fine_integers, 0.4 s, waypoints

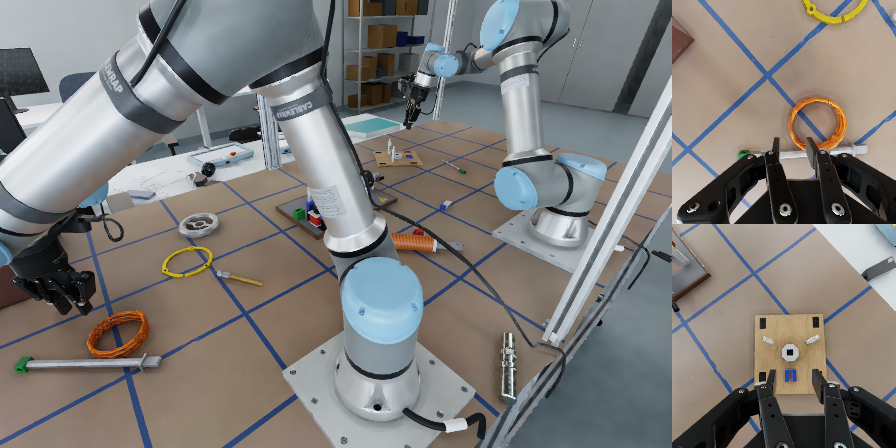R 711 -512 157, 16 20 -97, 80 -61 0, 49. L 440 760 101, 4 -4 -100, -66 -75 0, 38. Camera -235 641 579, 66 -52 -54, -63 -78 -1
71107,-51197,15690,-26949,-13374,-3554,4885,44044,75970,10096,29202,-11051,849,3784

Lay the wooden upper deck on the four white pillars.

72901,-48887,2107,-26912,-13340,-3487,5835,44044,75970,10093,29202,-11051,849,3808
